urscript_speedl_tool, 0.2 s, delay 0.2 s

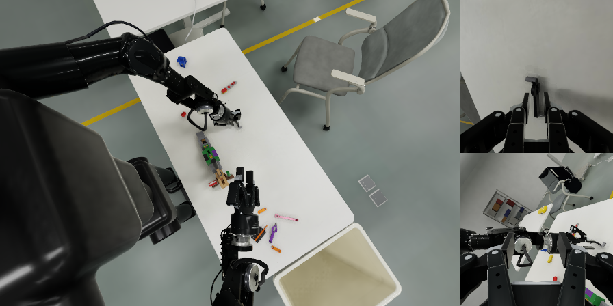R 43 523 70, 3 4 100, 55 83 -6, 54. L 21 800 339, 45 89 9, -87 45 -18, 23. Camera 846, 0 97 23, 100 0 0

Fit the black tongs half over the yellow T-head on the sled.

speedl(in_tool([0.000, 0.000, 0.000, 0.00, 0.00, 0.00]), a=5) # right
rq_move(96) # right
speedl(in_tool([0.004, 0.001, 0.014, 0.00, 0.00, 0.00]), a=5) # left
rq_move(193) # left
